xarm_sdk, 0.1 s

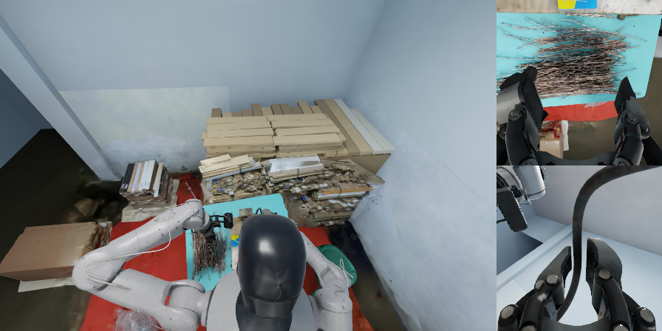R 361 -17 307, -12 61 78, 24 -75 62, 15. L 295 206 205, 5 -25 -97, -98 -19 0, 76. Camera -71 46 1128, 67 1 -74, 4 -100 2
right.set_servo_cartesian([361.4, -17.5, 307.0, 38.5, -3.1, -164.6])
right.set_gripper_position(107)
left.set_servo_cartesian([295.3, 205.7, 204.9, -179.9, -15.0, -79.2])
left.set_gripper_position(536)

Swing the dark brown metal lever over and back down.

right.set_servo_cartesian([361.2, -17.1, 307.0, 38.5, -3.1, -164.7])
right.set_gripper_position(0)
left.set_servo_cartesian([295.3, 205.7, 205.0, -180.0, -15.0, -79.2])
left.set_gripper_position(542)
